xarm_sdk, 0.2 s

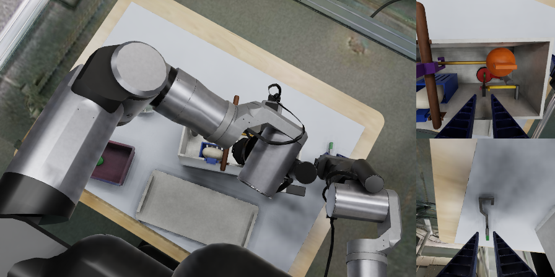R 457 -135 29, 38 15 -91, -36 93 0, 25. L 342 24 146, 19 6 -98, 33 -95 1, 26. Camera 149 44 1125, 17 10 -98, 50 -86 0
right.set_servo_cartesian([457.1, -135.3, 29.1, 179.8, 23.8, -159.2])
right.set_gripper_position(204)
left.set_servo_cartesian([342.5, 23.9, 146.5, 179.6, -11.7, 19.1])
left.set_gripper_position(210)

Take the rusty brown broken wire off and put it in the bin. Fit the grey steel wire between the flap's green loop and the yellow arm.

right.set_servo_cartesian([458.4, -131.8, 22.1, 179.5, 23.7, -159.3])
right.set_gripper_position(211)
left.set_servo_cartesian([342.8, 24.0, 138.4, 179.6, -11.7, 19.1])
left.set_gripper_position(200)
